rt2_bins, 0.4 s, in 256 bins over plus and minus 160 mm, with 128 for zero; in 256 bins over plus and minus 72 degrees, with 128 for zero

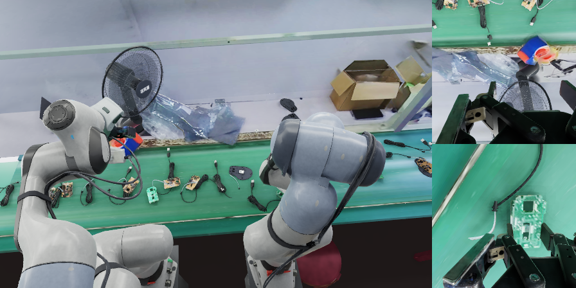R 281 -354 17, 0 0 -100, 77 64 0, 42. L 352 288 404, 47 1 -88, 1 100 1, 88. Camera -194 -30 1113, 56 -2 -82, -7 -100 -3

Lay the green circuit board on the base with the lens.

0 145 157 169 128 129 110 247 128 128 128 128 128 128 0
